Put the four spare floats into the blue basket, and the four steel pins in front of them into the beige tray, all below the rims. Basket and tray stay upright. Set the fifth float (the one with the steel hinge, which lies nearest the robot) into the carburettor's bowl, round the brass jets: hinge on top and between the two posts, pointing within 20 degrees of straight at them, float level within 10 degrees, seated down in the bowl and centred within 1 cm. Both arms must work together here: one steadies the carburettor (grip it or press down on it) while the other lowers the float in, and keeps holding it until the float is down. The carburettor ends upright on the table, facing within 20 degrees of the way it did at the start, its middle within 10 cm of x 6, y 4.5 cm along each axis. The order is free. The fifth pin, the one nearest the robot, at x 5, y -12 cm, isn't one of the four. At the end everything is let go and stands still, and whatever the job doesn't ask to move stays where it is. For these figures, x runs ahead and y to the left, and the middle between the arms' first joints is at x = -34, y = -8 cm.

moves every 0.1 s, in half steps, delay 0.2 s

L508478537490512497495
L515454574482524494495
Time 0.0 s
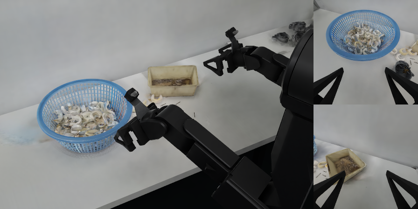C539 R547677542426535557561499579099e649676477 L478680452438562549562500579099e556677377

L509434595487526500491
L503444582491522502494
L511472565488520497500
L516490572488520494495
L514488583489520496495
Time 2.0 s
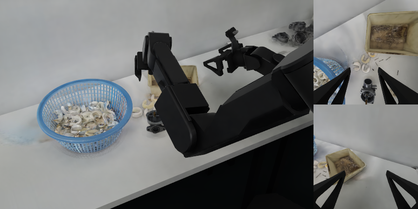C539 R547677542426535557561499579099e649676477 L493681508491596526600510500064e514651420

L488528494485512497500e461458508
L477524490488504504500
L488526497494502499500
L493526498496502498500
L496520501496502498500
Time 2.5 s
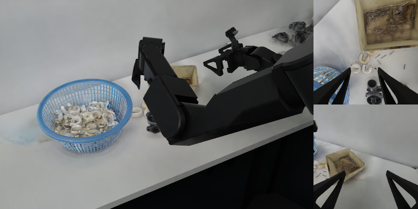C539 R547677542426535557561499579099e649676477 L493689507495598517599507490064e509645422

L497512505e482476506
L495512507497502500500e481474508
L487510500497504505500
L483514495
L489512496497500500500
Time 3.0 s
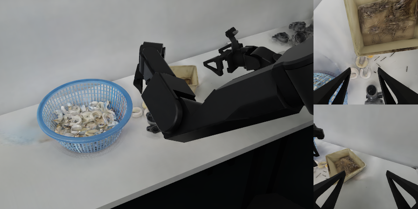C539 R547677542426535557561499579099e649676477 L494693509497599515599505487064e508643424

L491508495
L492500499e490486500
L492494503e490488500
L487494500
L486496498
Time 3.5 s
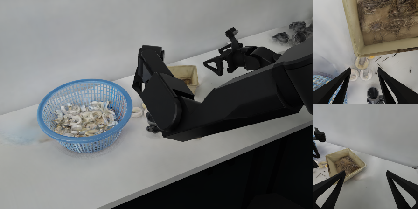C539 R547677542426535557561499579099e649676477 L494695508498599514599505485064e507642424

L488496497
L489496499
L494498499
hold
hold
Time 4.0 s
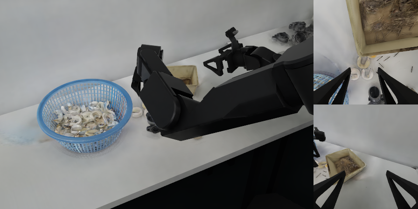C539 R547677542426535557561499579099e649676477 L492694508497599514599505486064e507641424

hold
L500516500
L502530499
L503536495
L509528498
L508522501
L508520504
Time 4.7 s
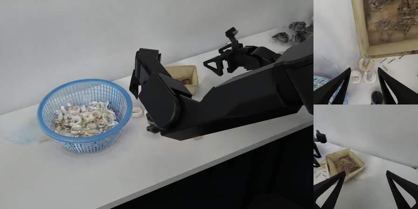C539 R547677542426535557561499579099e649676477 L490699507496599515599506488064e506641424

L511520507
L513520510e500490516
L516516513e501488517
L510512513
L509506511
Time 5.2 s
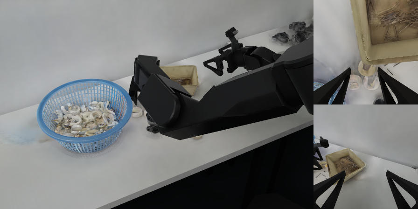C539 R547677542426535557561499579099e649676477 L490704507496599514599505487064e506640425

L513504510
L513504507
L513504507
L513504507
L513504507
L513504507
L513504507
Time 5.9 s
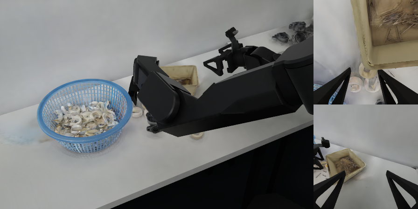C539 R547677542426535557561499579099e649676477 L489704508496599514599505487064e506639426

L513504507
L512502506
L509500505
L507500502
L503502500
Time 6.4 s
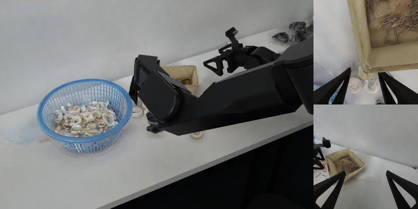C539 R547677542426535557561499579099e649676477 L490704509496599514599505486064e506638427

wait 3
L502504499
L502506499
L502506499
L502506499
L502506499
L502506499
L502506499
L502506499
L502506499
L502506499
L502504499500500500460
L502500499500500500460
L498500497500500500464
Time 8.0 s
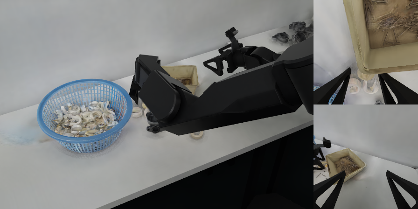C539 R547677542426535557561499579099e649676477 L491704509497599515599505486050e507639427

L498500497500500500476
L496500495500498500476
L495500497500498500476
L496500495
L495500497
L498500497
hold
L499456493498506501490
L500412490500512503490
L491384502507524505490
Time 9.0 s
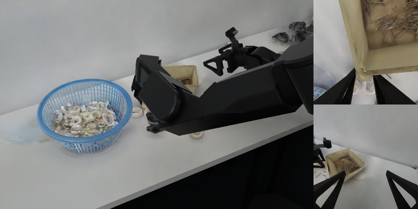C539 R547677542426535557561499579099e649676477 L492703507497599510599505485038e506638427

L489380509505534509490
L476386509504536512490
L471396502503538510490e449422497
L450430476500530510490e445420482
L425456457497526515490
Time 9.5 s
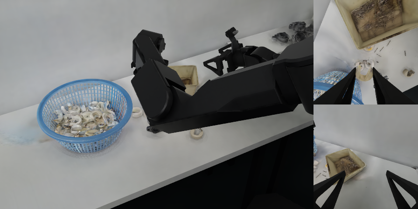C539 R547677542426535557561499579099e649676477 L492677507498599513589508454038e498630423

L431470455496520508490
L439482459498518504490
L434490458499518506490e467442475
L419490449498514507490e468438472
L430490456493506511490
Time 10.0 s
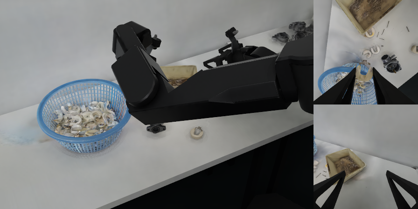C539 R547677542426535557561499579099e649676477 L482673499498599514577511437038e491619418

L442492464498506507490
L445494462499518506490
L430488453498516504490
L436484461499504506490
L448506470499506506490
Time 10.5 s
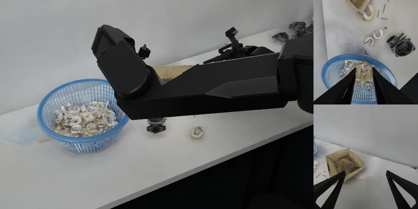C539 R547677542426535557561499579099e649676477 L468674488495599512565513425038e487611415

L458532472498518504490e494468505
L463534473498516501490e495462509
L460526475495510509490
L477524487497502505490
L488528494498502504490
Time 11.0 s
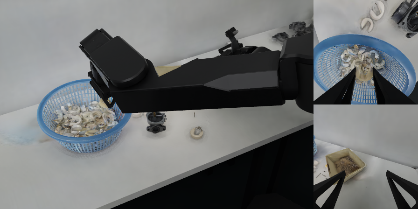C539 R547677542426535557561499579099e649676477 L460681482495599512555513418038e486606414

L492522499
L501522502498504501490
L501520504
L502514506
L501512507
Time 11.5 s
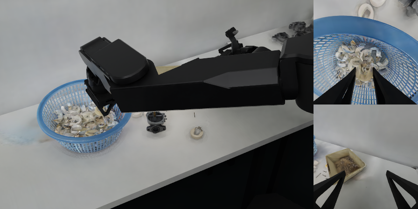C539 R547677542426535557561499579099e649676477 L457688480493599512554514417038e486606416

L501514504498504501490
L501516504
L502512503
L504508502
L503506500
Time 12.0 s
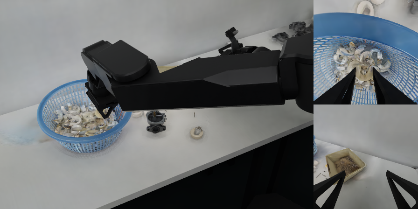C539 R547677542426535557561499579099e649676477 L457689481493599512552514416038e487607417

L504506502
L503506500
L504506502
L503504500
L503504500
L503504500
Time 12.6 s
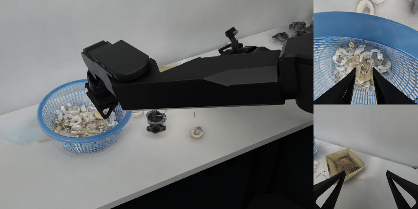C539 R547677542426535557561499579099e649676477 L457690481493599511552514416038e487607418

L503504500500500500514
L503504500500500500514
L504504502500500500512
L501496504
L498490507
L497490505
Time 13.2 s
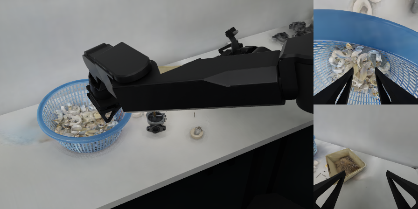C539 R547677542426535557561499579099e649676477 L458692480493599510552513416050e487608418

L497494502
L498450501498504501500
L498404501495506504500
L519388534499508508500
L539408546499508508500
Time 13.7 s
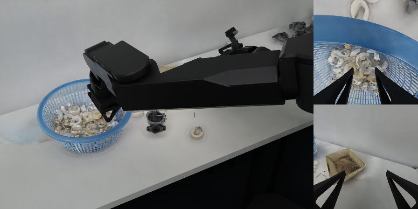C539 R547677542426535557561499579099e649676477 L460685480493600506550509414050e487606418

L565462551498510501500
L574494556498510501500e513502536
L576508552497508500500e515500539
L536506520494508505500
L538504526498504501500
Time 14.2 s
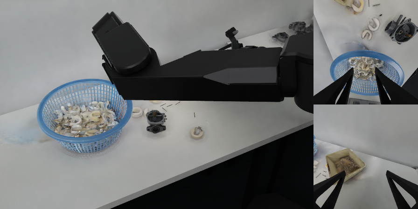C539 R547677542426535557561499579099e649676477 L472674491487599504545509411050e488603422

L546510530495504504500
L566516545497508502500e523498548
L558546536489514506500e531502559
L526562510480520513500
L515558506483514511500
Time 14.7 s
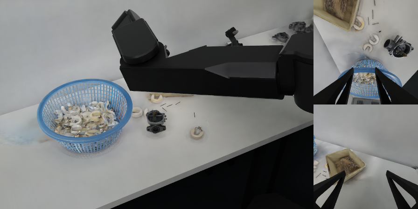C539 R547677542426535557561499579099e649676477 L483677500484599502539508408050e492604431

L506554498489508506500
L498550491492504503500
L491540489492500503500
L495532494
L499526496496502501500
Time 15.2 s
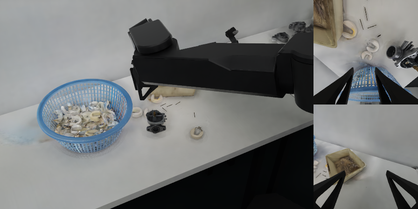C539 R547677542426535557561499579099e649676477 L484688500478597495531502405050e499606440

L498524494e511496517
L496522495e510494515
L495516494495502504500
L493512498
L494512499
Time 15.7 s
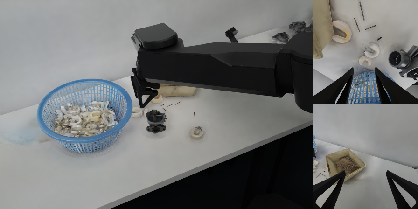C539 R547677542426535557561499579099e649676477 L485694500478597493529499404050e502606444

L496508498
L496504498
L496504498
L497502500
L499502498
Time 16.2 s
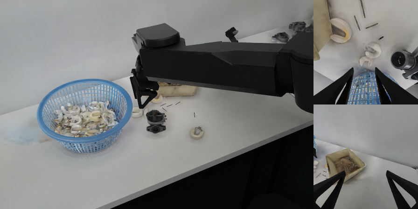C539 R547677542426535557561499579099e649676477 L484695500478597493529500404050e502607445

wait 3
L501516494
L500528490
L502532486
L499524488
L493514495
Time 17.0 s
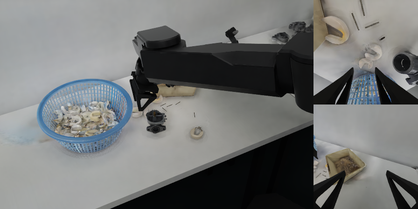C539 R547677542426535557561499579099e649676477 L484699498477597493529499404051e503608445

L492512496
L494514499
L496518498
L496518498
L495514497
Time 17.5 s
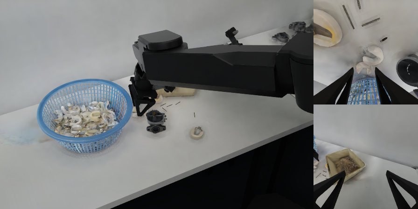C539 R547677542426535557561499579099e649676477 L483702498477597493529500404051e504610446

L496506498
hold
hold
hold
L500500500500500500463
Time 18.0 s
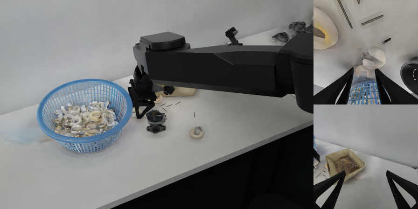C539 R547677542426535557561499579099e649676477 L482704498477597492529499404051e506610447

L499500498500502500463
L500500500500502500476
L500500500498500501476
L499500498498500501476
hold
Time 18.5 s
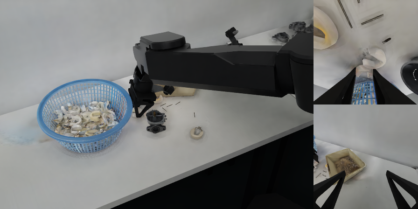C539 R547677542426535557561499579099e649676477 L482704498477597492529499404038e505610446

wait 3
L508458501504496499490
L515416503507490499490
L511392511518482491490
L493384513527474492490
L481398505528470493490
